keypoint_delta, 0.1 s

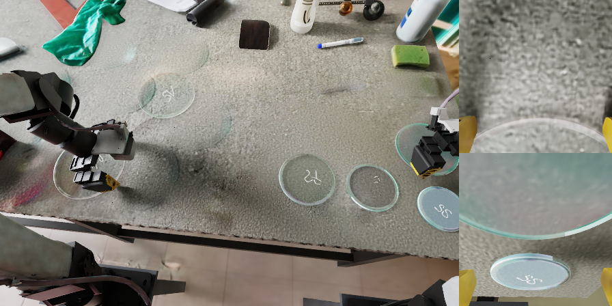R 427 519 206, -2 93 -36, 100 1 -5, 93. L -277 541 255, 38 93 -4, -3 -3 -100, 94. Camera 556, -4 89 45, 100 4 0

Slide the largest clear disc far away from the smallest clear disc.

R500500500495500500504500500 L498500508495504499499500508
